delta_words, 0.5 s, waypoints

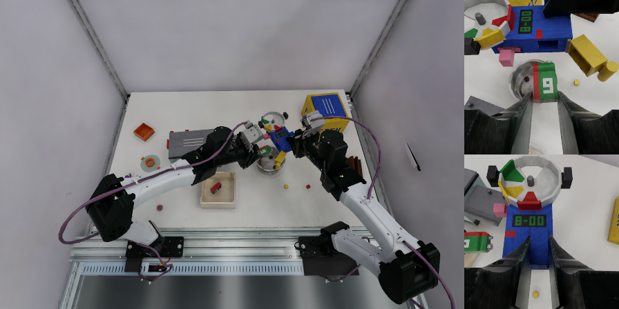R 187 714 489, -42 25 87, 90 2 43, 16. L 77 741 447, 85 31 42, 44 1 -90, 26. Camera 966, -2 86 51, 100 2 0

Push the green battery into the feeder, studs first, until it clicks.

R right 0 tipaway 0 close 16 L right 2 up 4 tipright 1 close 26
